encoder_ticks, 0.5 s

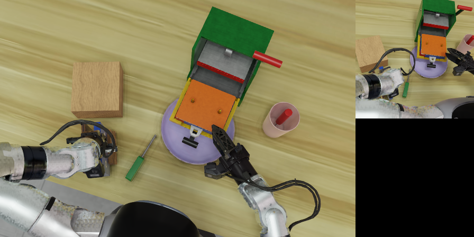R joints -3 -39 18 -22 -52 -21 16, 280 -40 161, 65 73 -19, -11 -15 -98, 30. L joints 51 120 19 -50 39 12 -48, 190 222 111, 36 16 -92, 40 -92 0, 16. Camera 73 -18 978, 25 8 -97, 31 -95 0
2009,1604,2250,1802,1454,1811,2231,30,2624,3408,2259,1483,2495,2189,1500,16

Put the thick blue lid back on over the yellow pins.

1709,1475,2213,1926,1919,1821,2589,34,2635,3362,2309,1484,2504,2145,1465,0
